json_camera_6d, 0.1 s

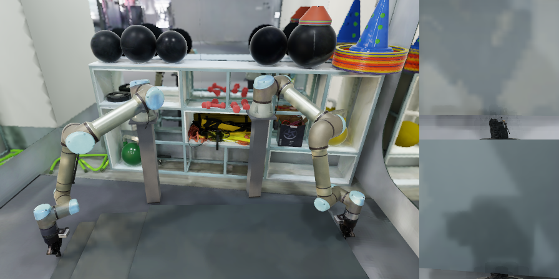R 803 586 1516, 0 89 45, -9 -45 89, 0. L -834 634 1395, 0 91 41, 9 40 -91, 0. Camera 349, 0 -89 -45
{"right": {"position": [0.803, 0.586, 1.516], "rotation": [-0.996, 0.044, -0.080, -0.091, -0.446, 0.890], "gripper": 0.000}, "left": {"position": [-0.834, 0.634, 1.395], "rotation": [0.996, -0.039, 0.084, 0.093, 0.405, -0.910], "gripper": 0.000}}

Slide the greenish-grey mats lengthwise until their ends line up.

{"right": {"position": [0.776, 0.587, 1.515], "rotation": [-0.996, 0.042, -0.079, -0.090, -0.448, 0.890], "gripper": 0.000}, "left": {"position": [-0.854, 0.640, 1.406], "rotation": [0.996, -0.042, 0.085, 0.094, 0.404, -0.910], "gripper": 0.000}}
